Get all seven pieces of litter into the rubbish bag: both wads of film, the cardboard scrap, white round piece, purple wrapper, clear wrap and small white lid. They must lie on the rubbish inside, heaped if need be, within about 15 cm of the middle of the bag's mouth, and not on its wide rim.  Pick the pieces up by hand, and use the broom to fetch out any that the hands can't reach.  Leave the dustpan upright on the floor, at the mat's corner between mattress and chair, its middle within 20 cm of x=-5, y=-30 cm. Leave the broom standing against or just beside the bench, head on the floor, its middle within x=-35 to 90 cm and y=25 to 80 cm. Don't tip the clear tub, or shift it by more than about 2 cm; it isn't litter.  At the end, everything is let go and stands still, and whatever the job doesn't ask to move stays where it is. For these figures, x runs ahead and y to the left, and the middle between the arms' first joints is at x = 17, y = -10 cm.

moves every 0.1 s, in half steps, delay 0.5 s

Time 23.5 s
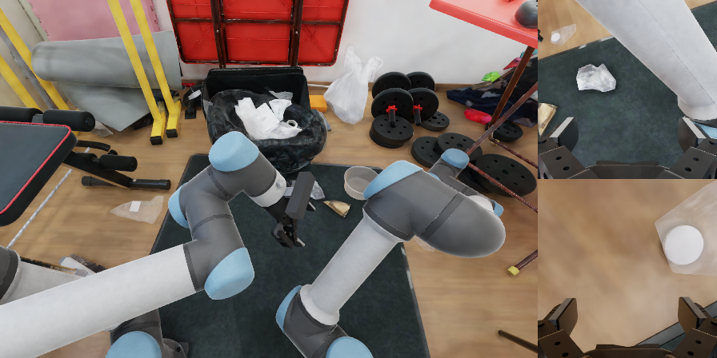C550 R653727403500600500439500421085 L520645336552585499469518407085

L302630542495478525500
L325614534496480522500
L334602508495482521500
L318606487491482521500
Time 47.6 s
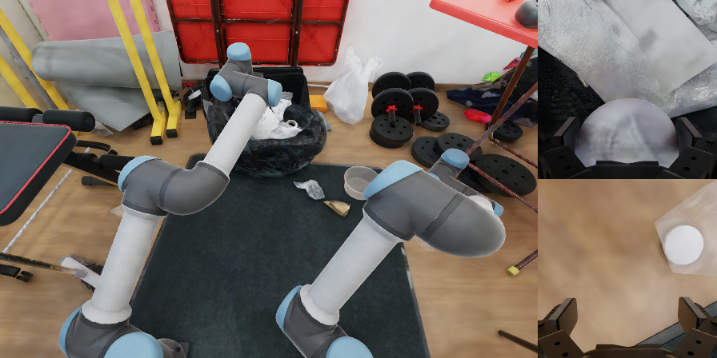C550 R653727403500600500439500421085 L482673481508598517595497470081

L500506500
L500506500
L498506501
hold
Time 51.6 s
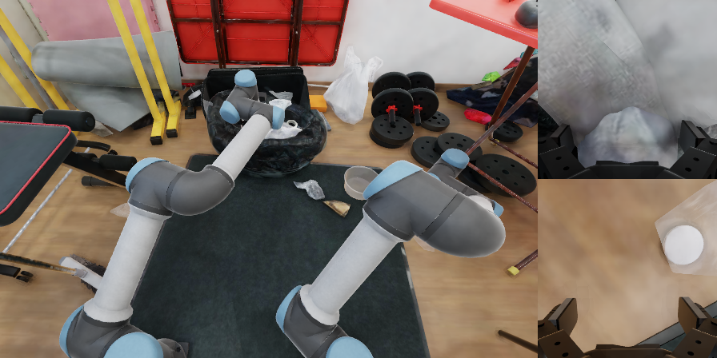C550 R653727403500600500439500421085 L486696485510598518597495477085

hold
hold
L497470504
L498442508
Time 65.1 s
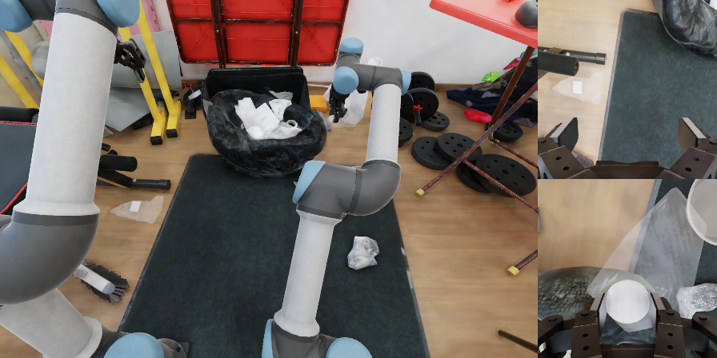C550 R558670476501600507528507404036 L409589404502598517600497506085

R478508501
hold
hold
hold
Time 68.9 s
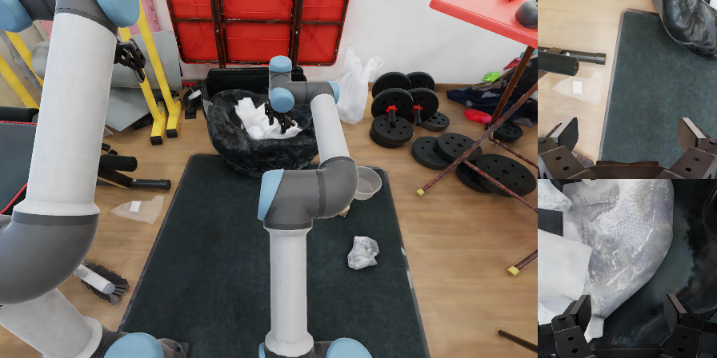C550 R509679470499600509568507427066 L409589404502598517600497506085

R531424419
R520452448
R511476478
R502496499
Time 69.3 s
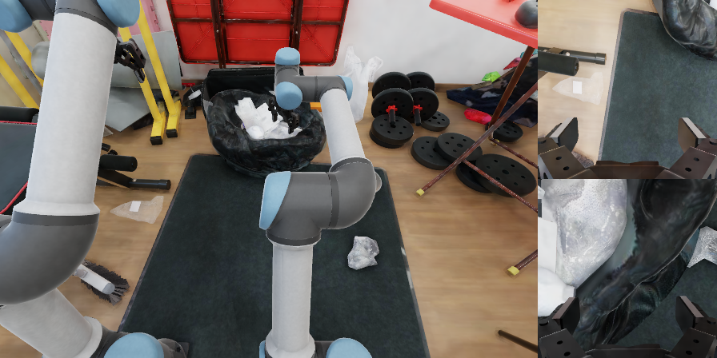C550 R514666456499600510568508427083 L409589404502598517600497506085

hold
hold
hold
R506504499499504498500
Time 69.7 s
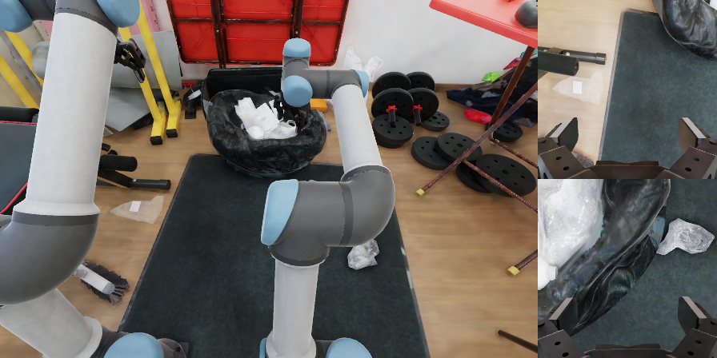C550 R518655444499599510568508427085 L409589404502598517600497506085

R518522499498512496500
R537546496496522493500
R555574493493534490500
R571596489491544487500
R584614482490554482500
R594628472491560480500
R600634462492564477500
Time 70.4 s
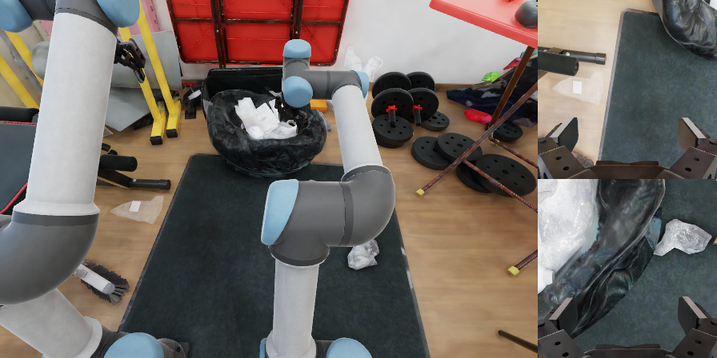C550 R520657444501600509565507424085 L409589404502598517600497506085

R603636451493566474500
R602634440495566473500
R600630432496564472500
R594620426498560471500
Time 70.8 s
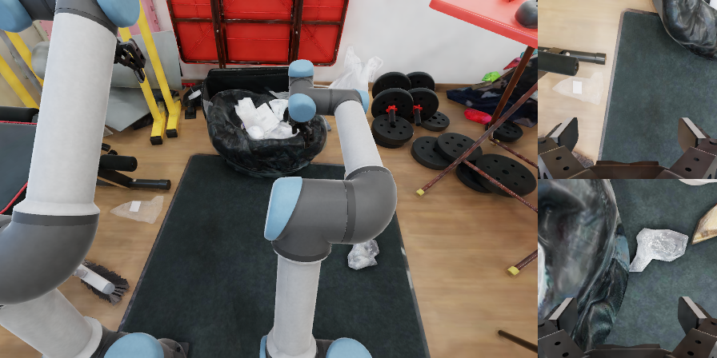C550 R532674442512599502541498409085 L409589404502598517600497506085

R586610424500556470500
R574596423501552472500
R564582429502544474500
R551566438502536478500
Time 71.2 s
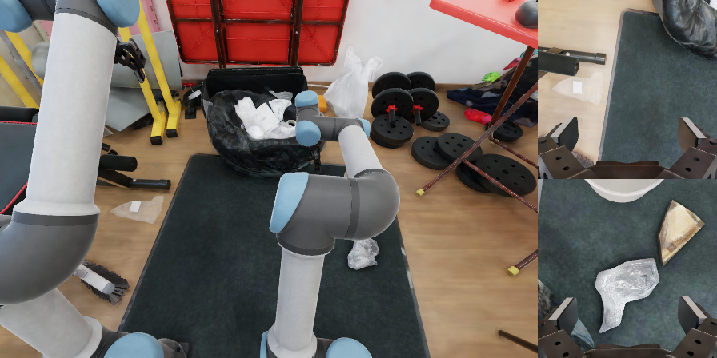C550 R551698432526596491499491400085 L409589404502598517600497506085

R538550452500526484500
R524532469500516491500
R512516484500506496500
R503508494
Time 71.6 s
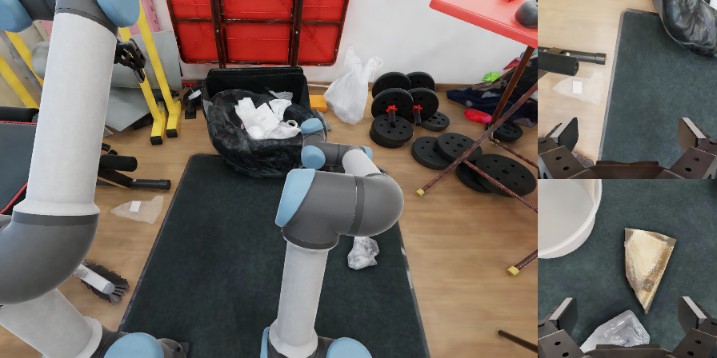C550 R566717419538590480463495407085 L409589404502598517600497506085

R501504497
hold
R501502497
hold
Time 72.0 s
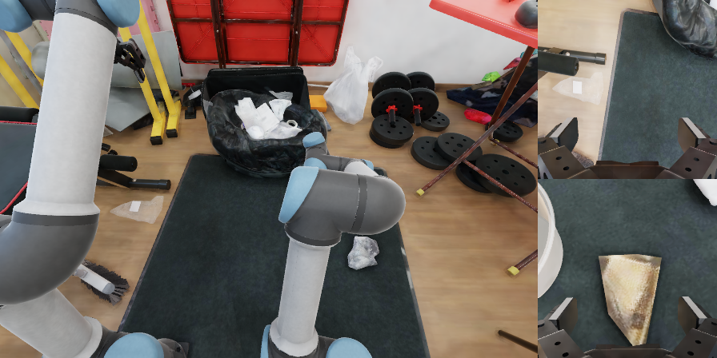C550 R572724411543587475450500414085 L409589404502598517600497506085

hold
hold
hold
R505512497
R511522492
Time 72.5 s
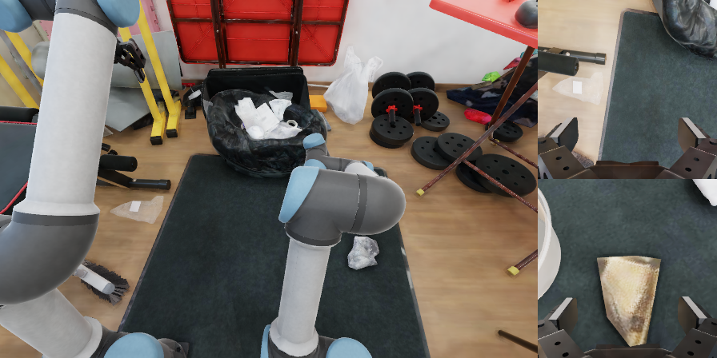C550 R572725411543587475449500414085 L409589404502598517600497506085

R515528490
R516528487
R515530490
R516532487
R511524492
R510518493
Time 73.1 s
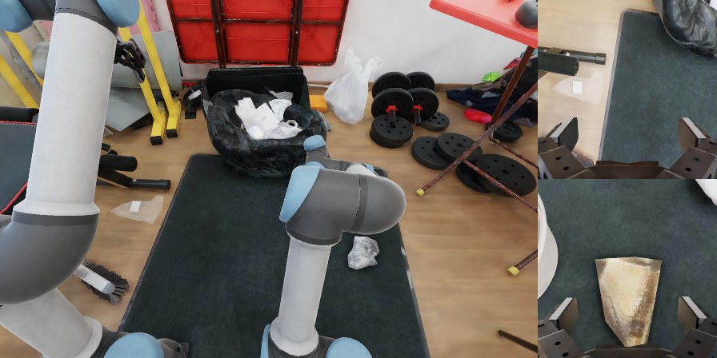C550 R573727410543587475449500414085 L409589404502598517600497506085

R507516496
R505512497
R504508498
R501504497
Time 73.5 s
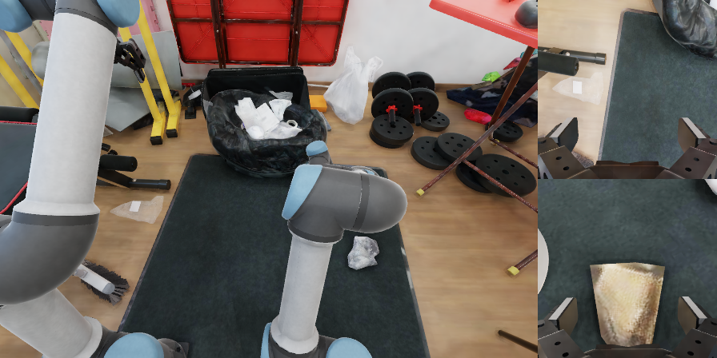C550 R576732408543587475449500414085 L409589404502598517600497506085

R502504499
R502504499497500499462
R500502500498500501462
R500502500500500500465
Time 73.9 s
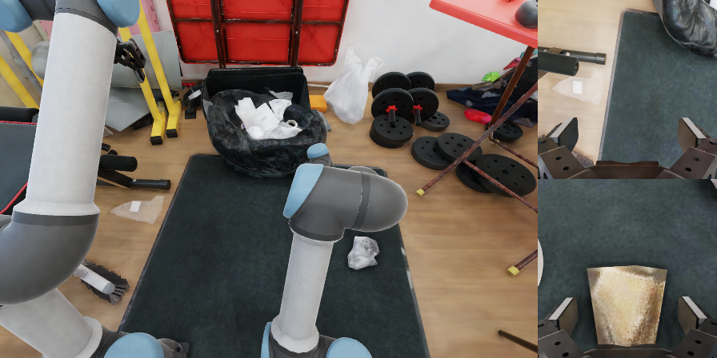C550 R577733408543587475449500414085 L409589404502598517600497506085

R498502501500500500480
R500500500500500500489
R500500500500500500489
R500502500500500500489
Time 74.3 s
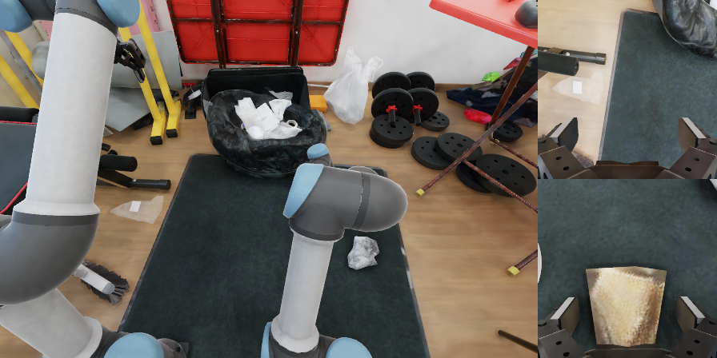C550 R577734407543586474449500414075 L409589404502598517600497506085

R500502500
R498502501
hold
hold
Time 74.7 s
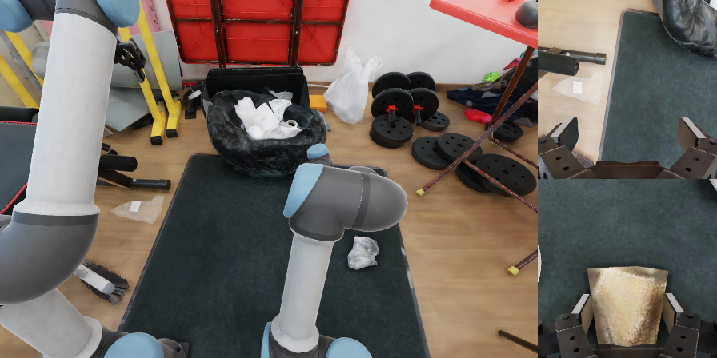C550 R577734407543586474449500414059 L409589404502598517600497506085

R485474510
R471446518
R462412534501488502490
R462398548504478503490
R463386557505470504490
R462384559505470504490
R462384559505468504490
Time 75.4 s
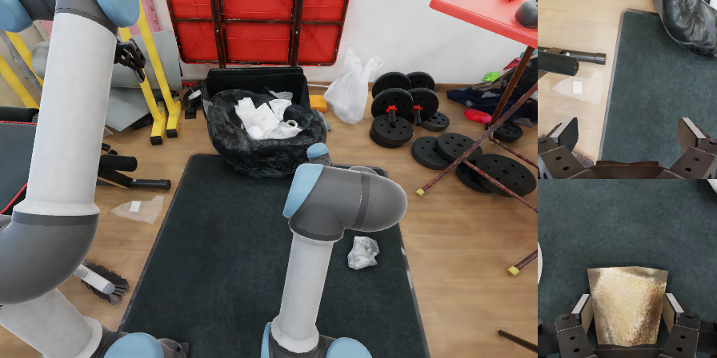C550 R576732408543586474449500414058 L409589404502598517600497506085

R463382561506468503490
R462382559506468503490
R460380560506468503490
R460382560505468504490
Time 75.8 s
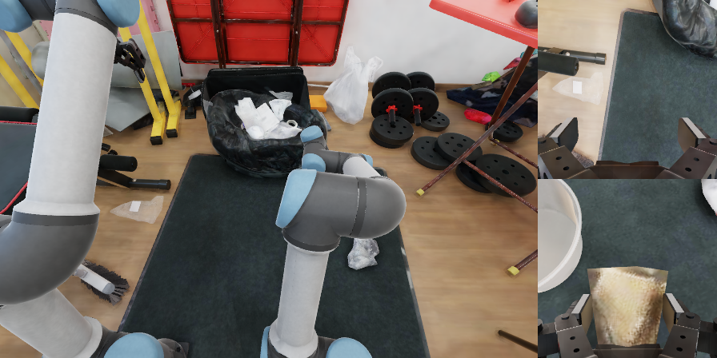C550 R569714416545587481461500408058 L409589404502598517600497506085

R462382559505468504490
R461382558505468504490
R461380558506468503490
R473420538504480503490
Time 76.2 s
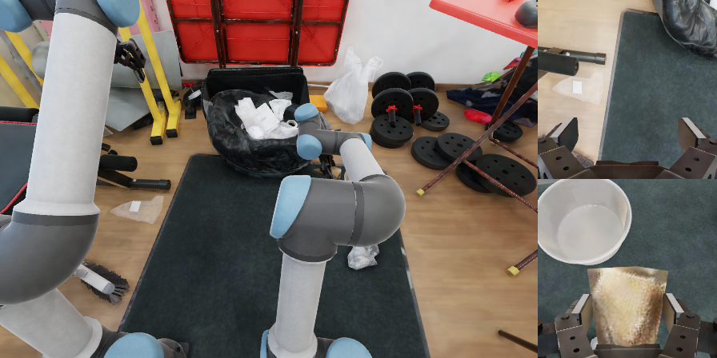C550 R563694427545589492480502402058 L409589404502598517600497506085

R488464516503492501490
R496496500
R496496500
R496496500
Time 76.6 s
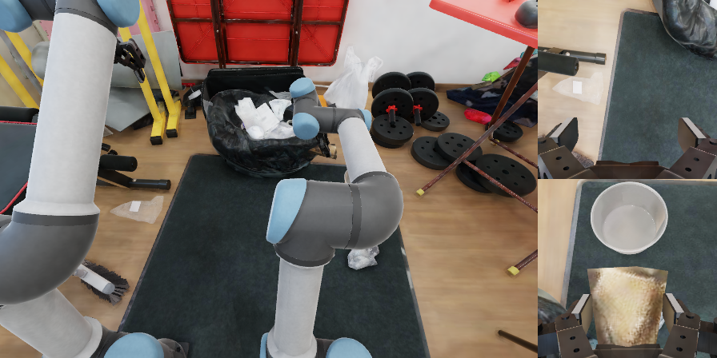C550 R556674437544590503500504400058 L409589404502598517600497506085

R498496501
R498496501
R497496499
R497496499
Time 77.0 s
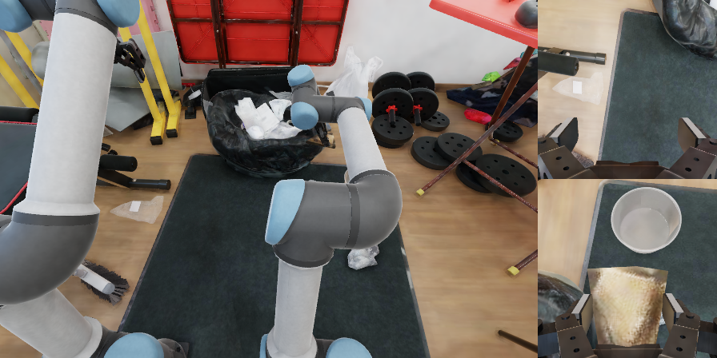C550 R554667441543590507506505400058 L409589404502598517600497506085

R498496501
R498496501
R498496501
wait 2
R495500512500496500490
R483504544503486501490
R466512589503472501490
R446520632506458499490
R428532660507448496490
R410542674509440495490
R399550675510436493490
R391556668512434489490
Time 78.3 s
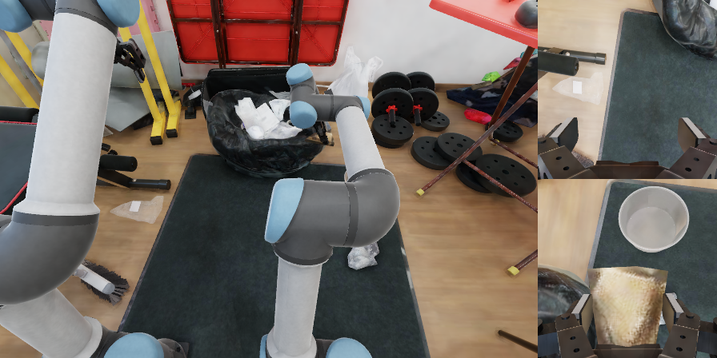C550 R552667445542590510511506401058 L409589404502598517600497506085

R391560650513438486490
R393560629510444485490
R404554600508452486490
R423546572507462487490
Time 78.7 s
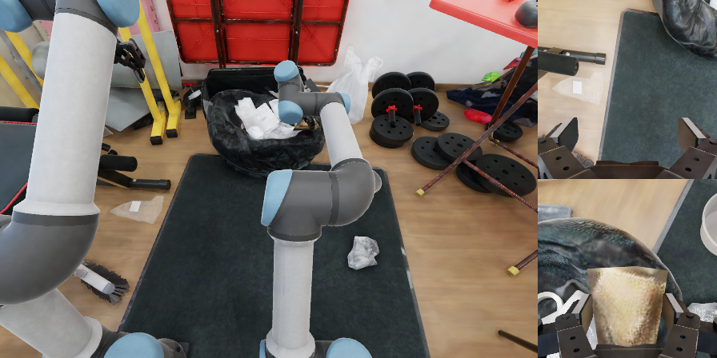C550 R539672474538588528543510410058 L409589404502598517600497506085

R452532542507476492490
R478518519503490496490
R494508506
R498508501
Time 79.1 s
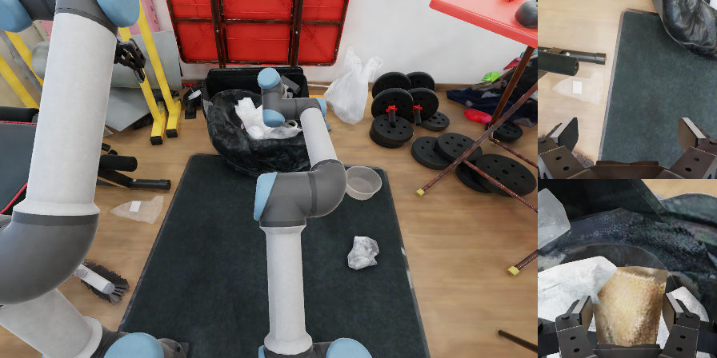C550 R519681501530582548575511434058 L409589404502598517600497506085

R500508500
R500508500
R500508500
R500506500
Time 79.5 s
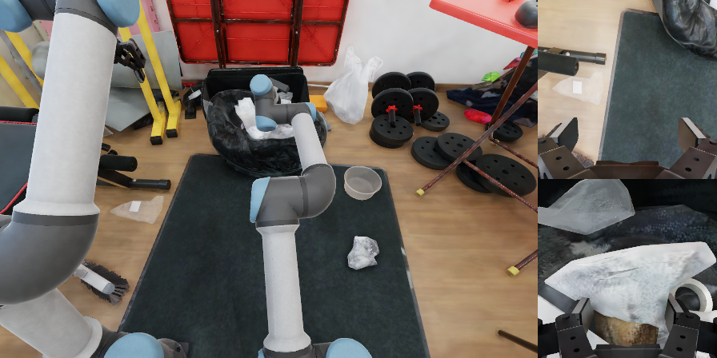C550 R511685508527579555583510446058 L409589404502598517600497506085

R500506500
R500506500
R500506500
R500506500
